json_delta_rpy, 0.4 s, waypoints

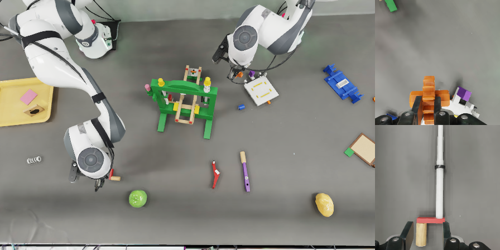R 707 -355 103, -3 -27 -96, -100 8 0, 34. L 282 226 187, -28 11 -95, -78 55 29, 15. Camera 827 39 1061, -32 -4 -95, 0 100 -4

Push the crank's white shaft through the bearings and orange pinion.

{"right": {"position": {"x": -0.1, "y": 0.3, "z": 0.0}, "rotation": {"roll": 0.0, "pitch": 0.0, "yaw": -0.1}}, "left": {"position": {"x": 1.3, "y": -71.7, "z": 14.3}, "rotation": {"roll": 0.1, "pitch": -9.0, "yaw": -20.0}, "grip": 0.00}}
